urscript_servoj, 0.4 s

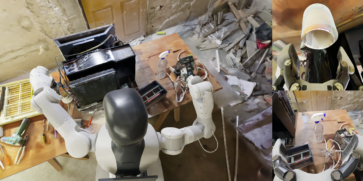R joints -56 -30 107 -123 -17 12 79, 448 -339 408, 93 27 -25, 28 -96 0, 126. L joints 150 52 -85 -52 -103 41 -70, 443 508 112, -4 -23 -97, 98 -18 0, 88. Camera -185 -46 1226, 49 -2 -87, -4 -100 -1
servoj([-0.9725, -0.5212, 1.8714, -2.1525, -0.2915, 0.2038, 1.3758]) # right
rq_move(0) # right
servoj([2.6245, 0.9118, -1.4889, -0.9063, -1.7975, 0.7140, -1.2152]) # left
rq_move(78) # left

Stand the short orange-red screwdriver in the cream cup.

servoj([2.1221, 0.7594, -1.2450, -1.4438, -1.5377, 0.3268, -1.1043]) # left
rq_move(112) # left
